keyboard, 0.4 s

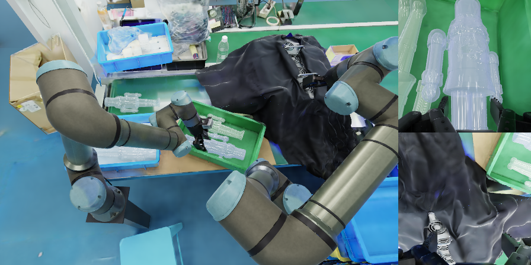R 443 605 527, -1 89 45, -100 -3 3, 88. L 53 970 459, 39 88 -27, -28 -17 -95, 61. Camera 1011, 2 88 48, 100 -2 0

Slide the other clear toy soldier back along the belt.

L> a21 r55 w14 x1
